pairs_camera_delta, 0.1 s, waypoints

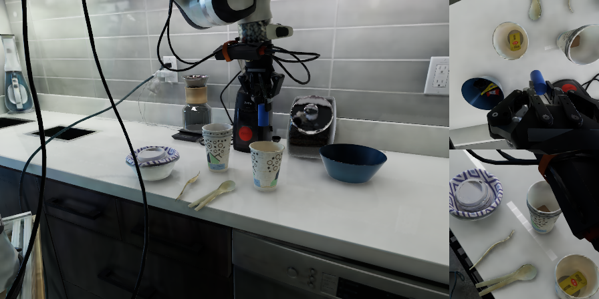R 106 -120 800, 15 89 42, -73 -18 66, 30. Camera 357, -2 -94 -34

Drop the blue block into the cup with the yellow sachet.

position x=+0 y=+31 z=-70 rotation rx=+1.0 ry=-1.8 rz=+1.4 grip=-30
